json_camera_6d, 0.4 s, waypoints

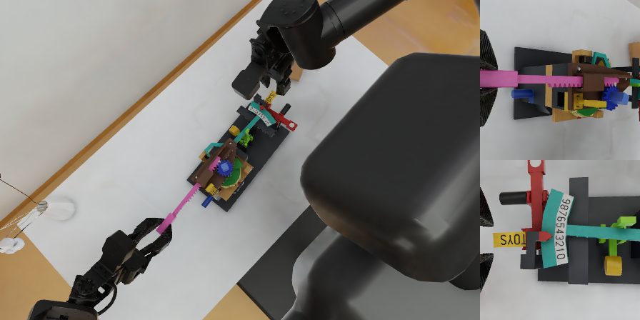R 90 -198 916, 9 22 97, -79 -58 21, 28. L -186 161 828, 43 -38 82, 79 60 -13, 18. Camera 1049, 0 -20 -98
{"right": {"position": [0.090, -0.198, 0.916], "rotation": [-0.607, 0.785, -0.126, -0.790, -0.577, 0.207], "gripper": 0.028}, "left": {"position": [-0.186, 0.161, 0.828], "rotation": [0.442, -0.700, -0.561, 0.787, 0.603, -0.131], "gripper": 0.018}}

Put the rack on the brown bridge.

{"right": {"position": [0.090, -0.197, 0.916], "rotation": [-0.607, 0.785, -0.125, -0.790, -0.578, 0.206], "gripper": 0.029}, "left": {"position": [-0.167, 0.140, 0.823], "rotation": [0.436, -0.671, -0.599, 0.776, 0.618, -0.127], "gripper": 0.001}}
